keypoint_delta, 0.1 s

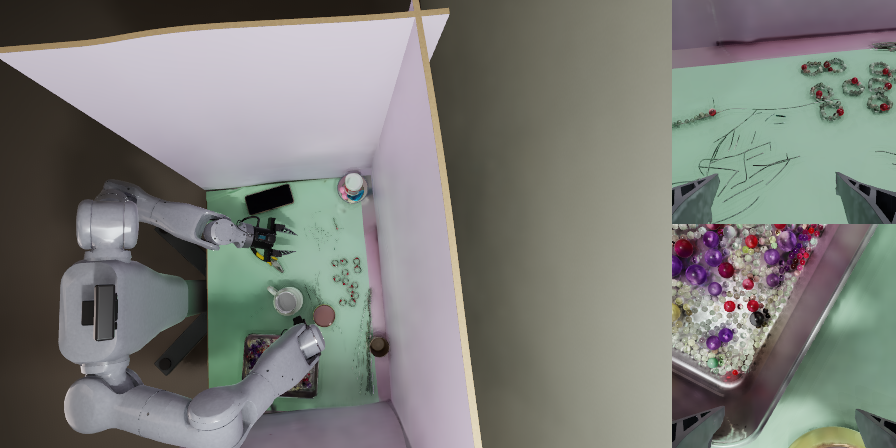R -106 1343 -193, -5 100 -4, -42 2 91, 57. L -154 1329 110, 83 55 -7, -8 1 -100, 53. Camera 1418, -1 99 13, 100 1 0

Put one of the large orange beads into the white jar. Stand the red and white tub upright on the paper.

R476499473496500514494499478 L542482525516496530486497545
